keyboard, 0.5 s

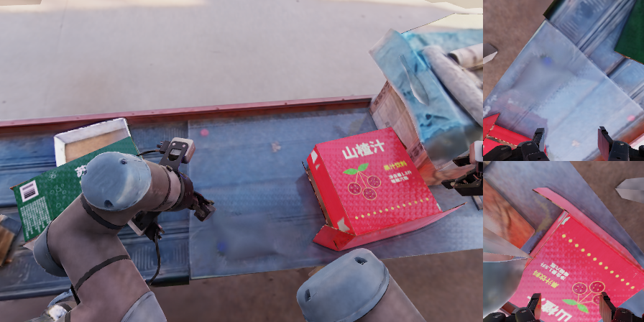R 497 658 332, -29 92 28, -61 5 -79, 67. L -96 646 271, 23 92 32, -73 -5 68, 62. Camera 995, 0 87 48, 100 0 0

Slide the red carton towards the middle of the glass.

R> d12 f9 s1 k1 q5 l1 x10 L> d27 f7 s1 e5 x1
